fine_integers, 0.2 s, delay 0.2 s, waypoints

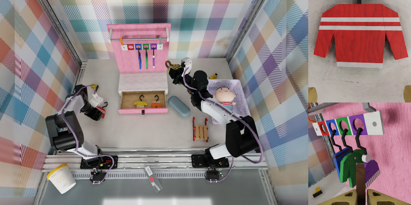R 410 -89 319, 76 65 4, 65 -73 -21, 6. L 278 376 55, 14 3 -99, -49 -86 -10, 74. Camera -161 1 954, 50 0 -87, -1 -100 -1
41008,-8895,31946,-17617,-4500,-16965,621,27779,37586,5507,-29601,7935,-1997,7382

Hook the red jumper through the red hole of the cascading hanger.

41057,-8904,31918,-17704,-4472,-16919,0,27865,37634,3331,-29994,7891,-1248,7402
